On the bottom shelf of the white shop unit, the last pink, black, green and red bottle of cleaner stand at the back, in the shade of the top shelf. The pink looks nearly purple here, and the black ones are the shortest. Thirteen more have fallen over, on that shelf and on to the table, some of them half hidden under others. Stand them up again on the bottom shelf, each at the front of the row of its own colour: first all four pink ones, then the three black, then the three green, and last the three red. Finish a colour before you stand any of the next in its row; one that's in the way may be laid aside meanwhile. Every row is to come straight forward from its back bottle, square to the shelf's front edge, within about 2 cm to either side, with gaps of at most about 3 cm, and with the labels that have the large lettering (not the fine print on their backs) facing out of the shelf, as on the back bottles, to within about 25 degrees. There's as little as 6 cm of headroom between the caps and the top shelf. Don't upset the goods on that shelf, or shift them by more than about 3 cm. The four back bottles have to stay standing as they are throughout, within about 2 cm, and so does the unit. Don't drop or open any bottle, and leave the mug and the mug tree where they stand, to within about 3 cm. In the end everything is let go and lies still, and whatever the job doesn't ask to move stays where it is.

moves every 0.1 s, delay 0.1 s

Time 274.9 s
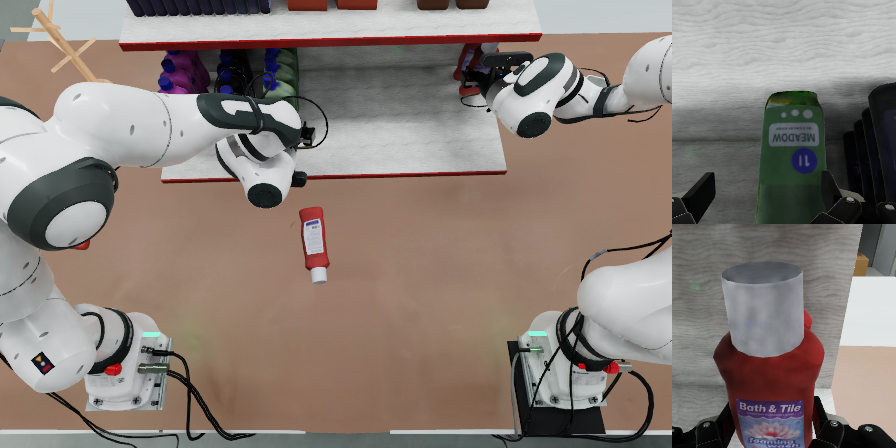C569 R600730457493547588600499508065e650621333 L468732408503554584400501503088e406609305

L500504445493504505500
L501504446492504505500
L501505446492503505500
L502505446492503505500
L502504446492503505500
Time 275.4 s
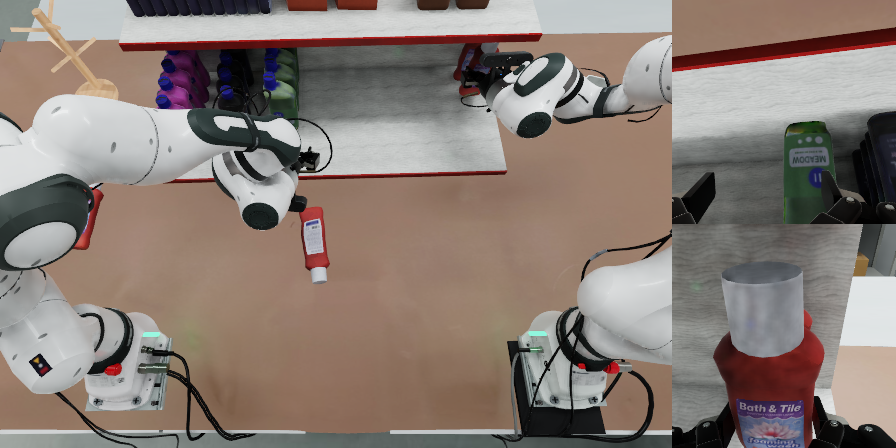C569 R600730457493547588600499508065e650621333 L472733390507561579401499510088e403605299

L502504446492502505500
L502504447492501505500
L502504447491500504500
L502504447491499504500
L502504448490498504500
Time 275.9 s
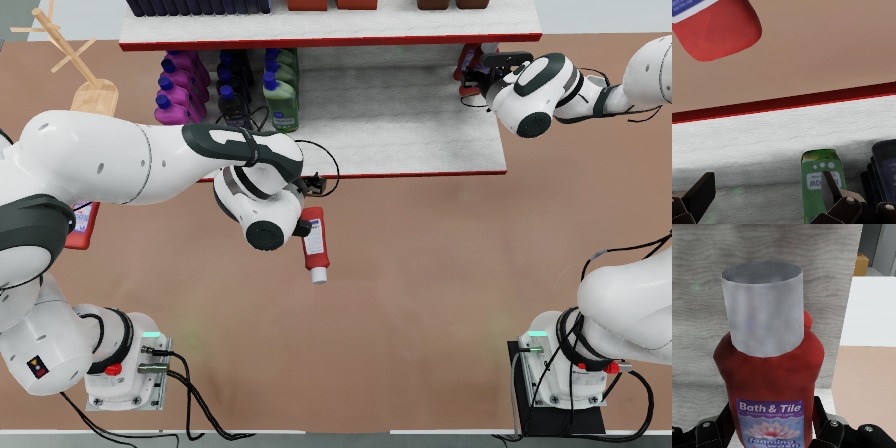C569 R600730457493547588600499508065e650621333 L476735374508569572401497513088e402602294

L502504448490497504500
L502503448489496503500
L501503448488495503500
L501503448488493502500
L501502449487492502500
